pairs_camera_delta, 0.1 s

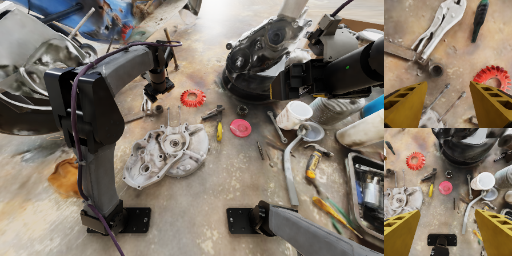R 252 -85 298, 0 3 100, 100 -3 0, 93. L -149 -157 595, -16 24 96, 71 -65 28, 71. Camera 531, -1 -51 -86

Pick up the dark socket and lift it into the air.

L: position x=-10 y=+27 z=+4 rotation rx=-6.0 ry=-1.9 rz=-4.2 grip=+1
